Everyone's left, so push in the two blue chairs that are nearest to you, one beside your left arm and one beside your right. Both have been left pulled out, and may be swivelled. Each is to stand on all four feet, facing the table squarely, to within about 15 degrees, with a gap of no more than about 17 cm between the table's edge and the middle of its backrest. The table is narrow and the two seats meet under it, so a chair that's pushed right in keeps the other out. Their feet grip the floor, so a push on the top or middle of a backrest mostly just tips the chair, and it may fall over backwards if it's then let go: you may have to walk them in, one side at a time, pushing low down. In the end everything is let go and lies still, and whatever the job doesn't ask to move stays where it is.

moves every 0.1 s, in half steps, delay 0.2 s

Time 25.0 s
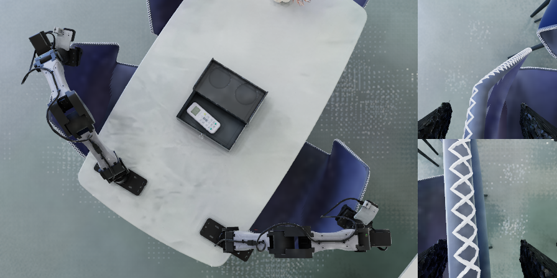C580 R627947260515585550586515451065 L371945410518585550597494476065

R482450476504502495484 L491518484499496498480
R475462473504502495484 L495536484499496498492
R478502483503500498477 L498534485499496498460
R479540491504498500485 L501524486498496497464
R487536501503496498460 L524504482497498499476
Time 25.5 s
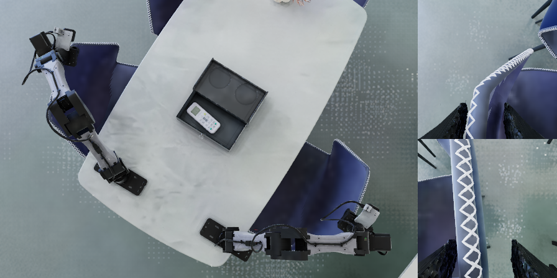C580 R626943256518585550585513448043 L371946411517584552597494477025

R497518506504496495464 L546488476497498499476
R502502508504498495478 L551480473495496499477
R482484520505500497480 L574472464495498496490
R464466530505502497481 L597464456495500491490
R465466527503502498482 L593464458494500490490
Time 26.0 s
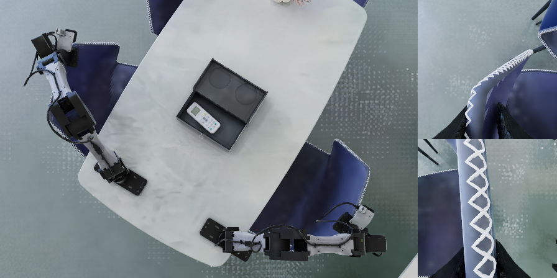C580 R623947256516585550586513450019 L372945410516583554597498475024

R454452545500514504490 L593464453498508480490
R440440565496524514490 L592468447501518474490
R441442562497524515490 L586472448500518472490
R436440565495534519490 L591470442502526467490
R431440565496538521490 L598470438505534460490
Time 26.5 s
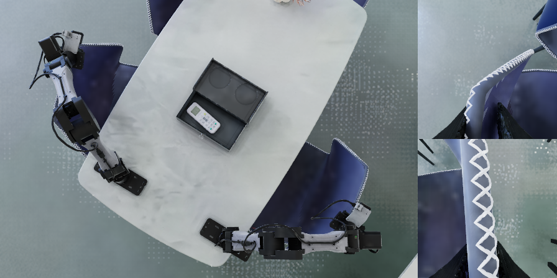C580 R620944259520587546583509446019 L377942408513582556596503473024

R419444544499538519490 L611468445504538459490
R412450523505536516490 L628466454501542458490
R405460500510534513490 L653468474498546457490
R427464505510526510490 L653468474497542455490
R453468515513518506490 L647468470496540456490
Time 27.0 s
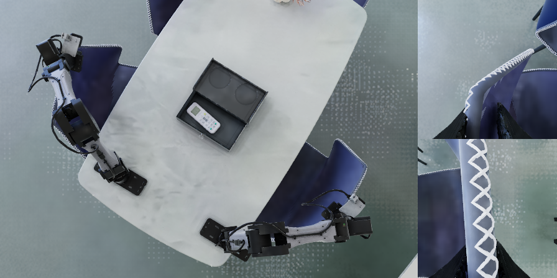C580 R610940260522591536573509432019 L376942407514580558595506469024

R455470510514518504490 L654472478495542455490
R438468501514522501490 L658474485493542456490
R442468504514520501490 L643478480491538457490
R437468499515524503490 L650478485489540458490
R435470496515526503490 L656480486489542458490
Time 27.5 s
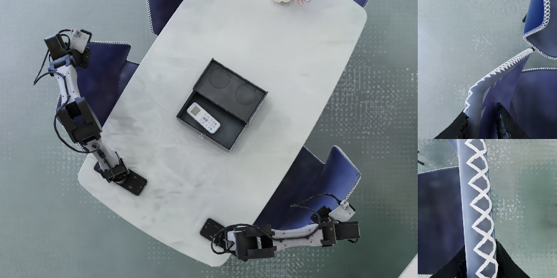C580 R601940255524591533567509426019 L386940412520580557591506459023

R422470490516530500490 L662480489488544459490
R442468499516526500490 L646480478488538459490
R461468504519512496490 L624482475486524464490
R478470506521496492490 L598486473483508471490
R482470506523484484490 L567496484479494475490
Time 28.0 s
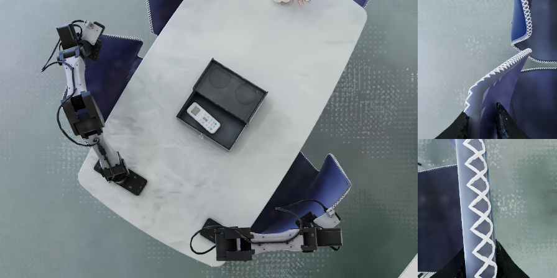C580 R590940250525592530559510420019 L397940418526580555587506450022

R478464510526474478490 L544506496475484480490
R484462509530462471490 L517514506476482482490
R492464507532452468490 L495520512477478484490
R501458518530458469490 L502516503479480484490
R525462523530468471490 L491520508483484487490
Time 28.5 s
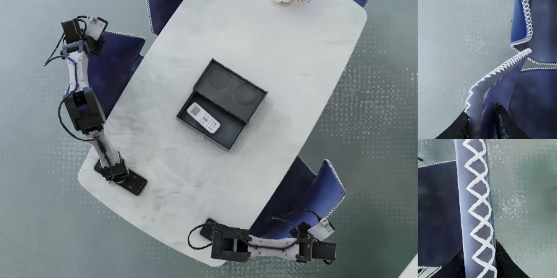C580 R585943241524591535565511425018 L396943423525582551588503453022

R545468522527478475490 L481522515484486488490
R545468525528480477490 L487518514486488487490
R534472515524498482490 L498522508489488493490
R517476506520514486490 L500528507495488496490
R523480500520514486490 L498518508495488496540
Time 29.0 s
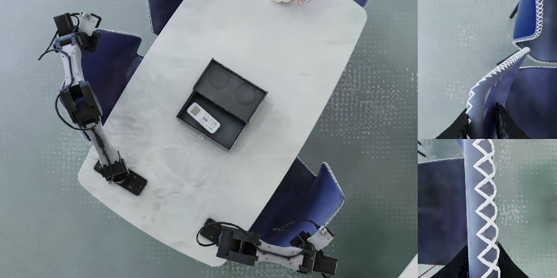C580 R588947236525589538570510429018 L392945425528584547589495455022

R532492495519510489490 L498510508495488496540
R531500498519510489490 L493490504496490498540
R531508501517508490490 L493466492496496498535
R534502506513508490540 L486440480496498498530
R538496513513506490540 L483424466495498499513
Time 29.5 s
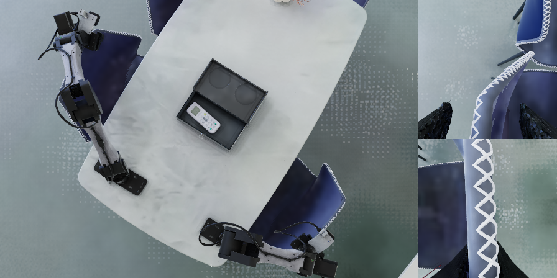C580 R589947236527587541569512428018 L390944427526584548591496459080

R537492516509504492539 L482418457494500497500
R542482533508500493510 L480408445494500497500
R557472550505498493505 L478392439
R569466564502496492500 L484382433
R573472566500498493500 L492390435
